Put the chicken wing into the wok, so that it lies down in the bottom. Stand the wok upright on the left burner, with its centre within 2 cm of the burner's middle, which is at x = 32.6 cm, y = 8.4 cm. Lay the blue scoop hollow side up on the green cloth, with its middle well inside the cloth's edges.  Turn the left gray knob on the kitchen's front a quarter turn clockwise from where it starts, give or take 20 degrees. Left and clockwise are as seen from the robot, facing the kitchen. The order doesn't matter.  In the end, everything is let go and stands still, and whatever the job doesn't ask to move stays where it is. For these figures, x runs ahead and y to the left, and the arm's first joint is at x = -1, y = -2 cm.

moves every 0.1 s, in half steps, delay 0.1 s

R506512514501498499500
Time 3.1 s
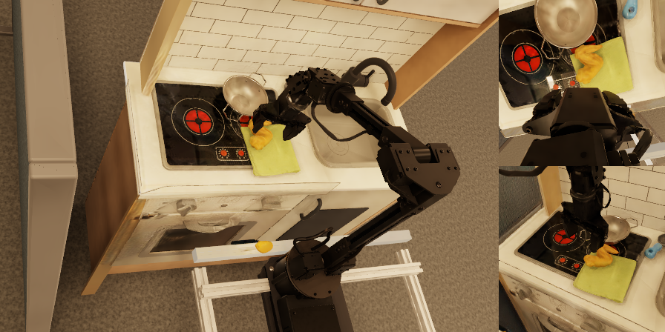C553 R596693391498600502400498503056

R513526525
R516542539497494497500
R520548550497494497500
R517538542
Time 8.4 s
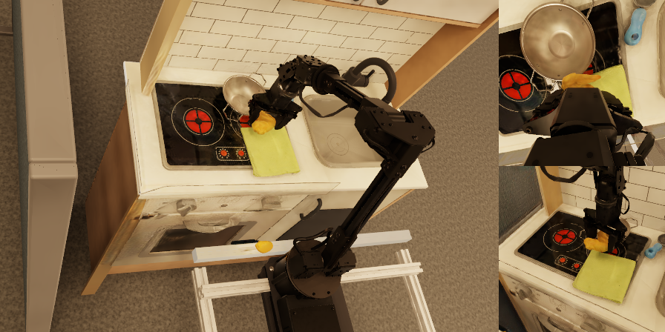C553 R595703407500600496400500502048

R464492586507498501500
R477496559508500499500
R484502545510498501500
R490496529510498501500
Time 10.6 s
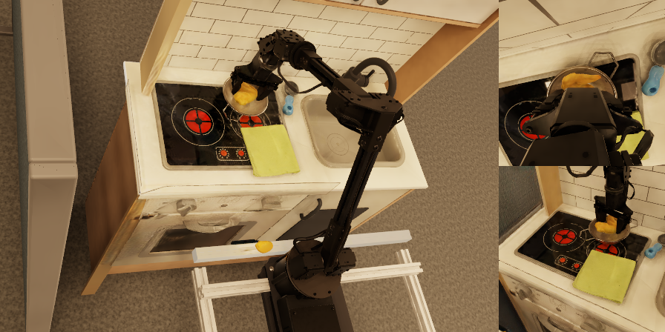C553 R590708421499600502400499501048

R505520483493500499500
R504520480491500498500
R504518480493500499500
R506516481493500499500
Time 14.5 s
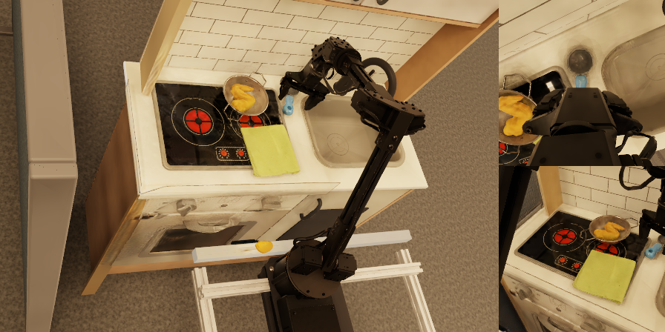C553 R617707424500600497402500518055

R502496504
hold
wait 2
R502508504500506500494
R502520504500510500494
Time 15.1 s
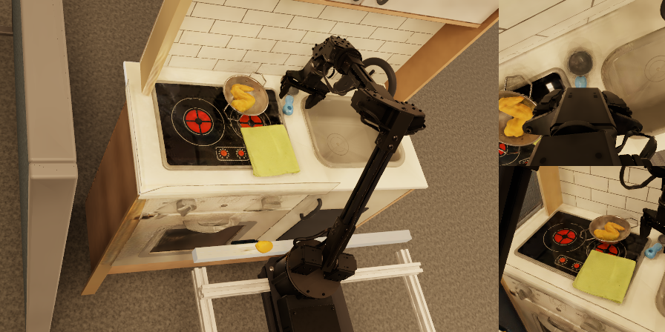C553 R617707425500600498402500518053

R501530501500508500488
R501536499499504501490
R497528495499502501493
R494522492497504503500
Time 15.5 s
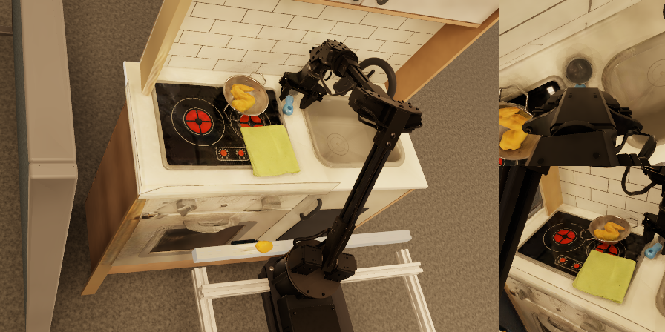C553 R618712427500600500402500521040

R494514492496504504500
R496510489495502503500
R498508490
R496508489
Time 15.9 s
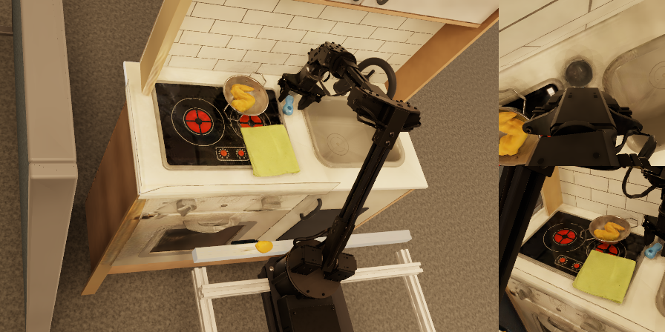C553 R618713427500600501402500521040

R496508489
R498506490
R497506492
R500506494
R500504494
R498504496
R500502497
hold
R500500497500502500494
R500500497500502500494
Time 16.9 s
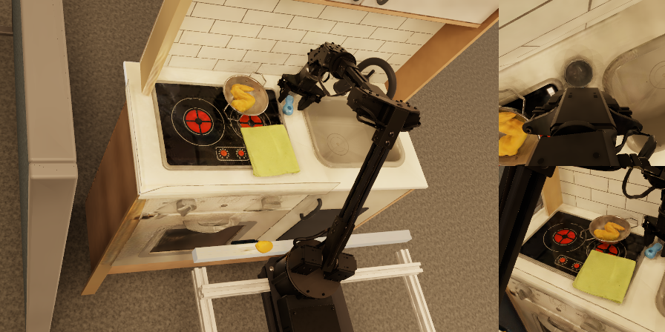C553 R618713427500600500402500521038

R499500499500500500488
R500500497500500500488
R499500499500500500488
R500502497499500499488
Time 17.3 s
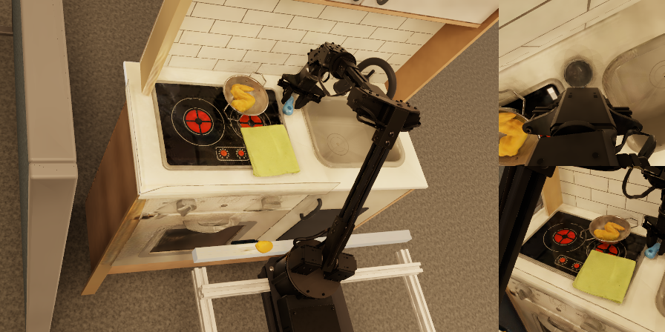C553 R618713427500600500402500521024

R500502497499500499488
R500502497500500500490
R500500500500500500494
R500502497497500500494
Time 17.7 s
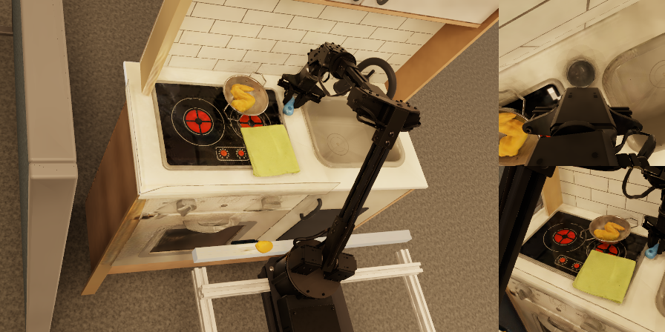C553 R618713427500600500402500522018

R491478495499498499494
R483452495500496500504
R474456461501496501500
R470464431506498500500
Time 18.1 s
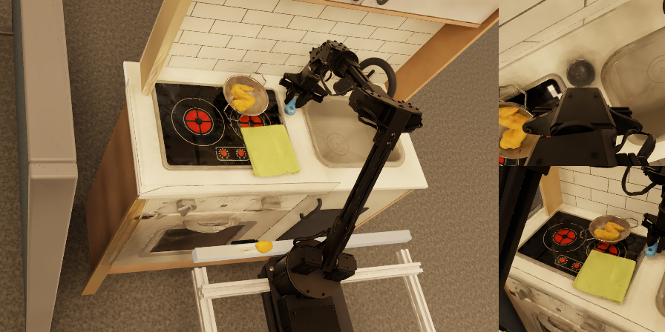C553 R617708423500600499403500522018

R461480399
R454488387
R457492392
R462492405
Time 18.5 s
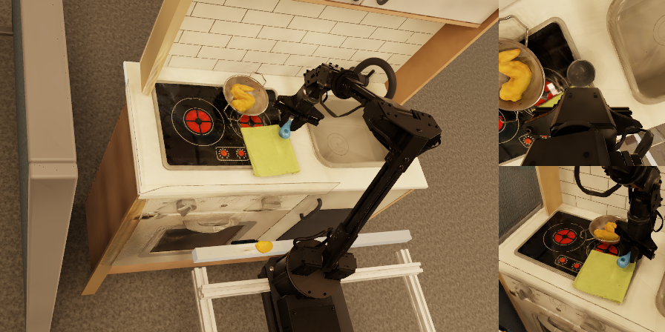C553 R610707402501600499403501522018

R472504432
R476516452
R487524475
R492526488497498500500
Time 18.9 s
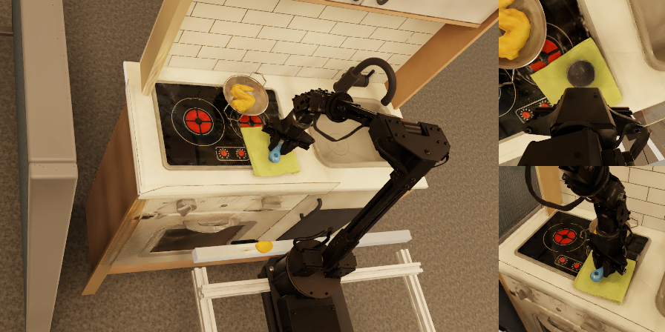C553 R606709392500600500402500522018

R496514496
R497506497
R497502500
R496502499
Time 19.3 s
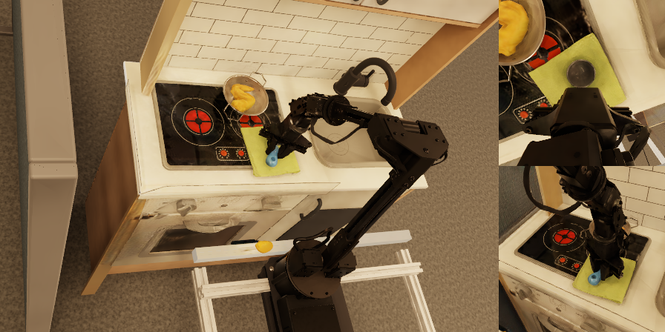C553 R606710392500600500402500522018

R497504500
R497502500
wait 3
R497500500500500500514
R499502499500500500513
R500500500500500500509
hold
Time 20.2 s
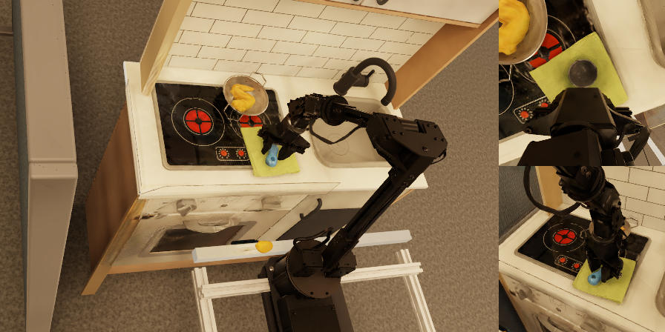C553 R605711392500600500402500521030

R499472507503500500500
R499448513504502501500
R503444542504492514500
R507448573503482527500
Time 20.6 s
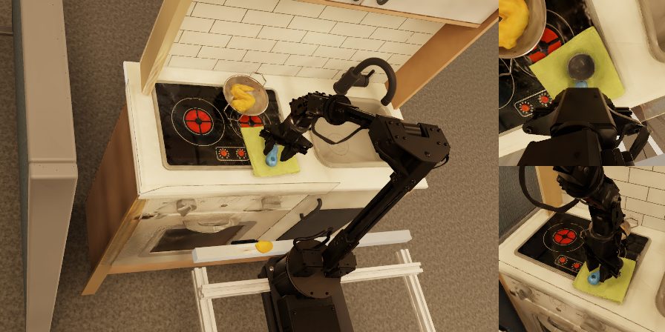C553 R604707390497600495402498517030

R504462619510474543500
R508482641509472553500
R511492630509478548500
R514496608509482538500
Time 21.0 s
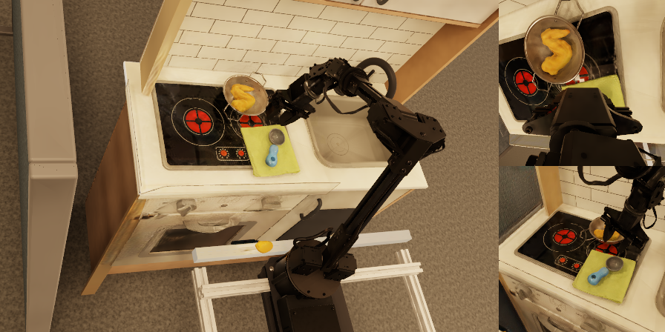C553 R603702411465593493407465497030

R509498572508488524500
R504504547508494512500
R503498527507498504500
R506490521507500501500
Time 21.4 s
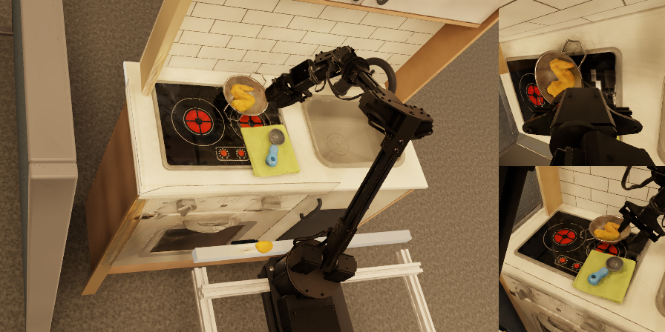C553 R603705418454589491412454492030

R507486519508500499500
R506484521508500499500
R507484519508500499500
R506484521508500499500
R505490512
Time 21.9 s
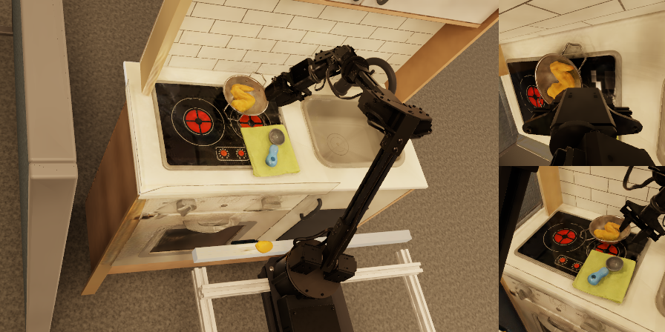C553 R603704420455589493412454491030

R505492507
R502494504
R500496503
hold
